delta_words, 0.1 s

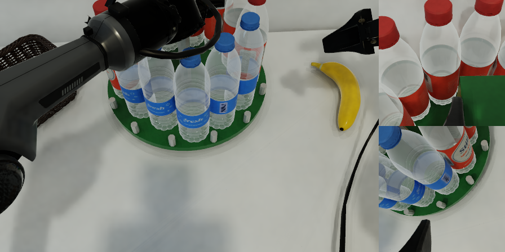R 231 336 359, -53 73 43, 83 34 44, 100. L -29 340 482, 2 54 84, 100 1 -3, 64. Camera 587, -3 84 54, 100 4 0

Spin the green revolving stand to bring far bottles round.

R right 0 tipaway 0 open 1 L down 3 near 2 tipnear 1 cw 13 tipleft 1 close 11
